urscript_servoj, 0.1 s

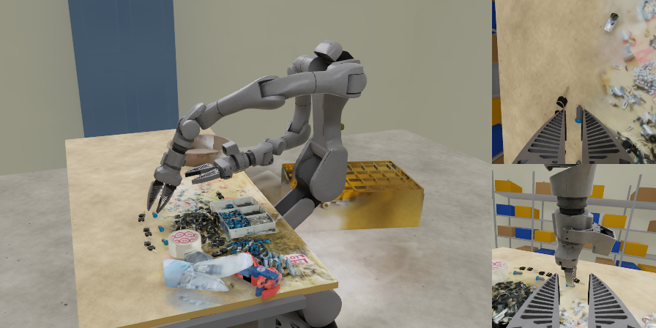R joints -96 -16 -38 -117 3 -17 -30, 567 3 127, 98 17 -13, 18 -98 11, 53. L joints -6 -1 126 -48 -49 38 -31, 724 28 34, 43 -1 -90, -90 -1 -43, 28. Camera 960 1686 808, -32 -88 -34, -94 34 0
servoj([-1.6835, -0.2799, -0.6548, -2.0466, 0.0506, -0.2999, -0.5246]) # right
rq_move(141) # right
servoj([-0.1106, -0.0191, 2.1980, -0.8445, -0.8531, 0.6677, -0.5331]) # left
rq_move(195) # left

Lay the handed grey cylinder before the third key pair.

rq_move(137) # right
servoj([-0.1989, 0.0160, 2.1897, -0.9403, -0.8771, 0.7128, -0.5511]) # left
rq_move(192) # left
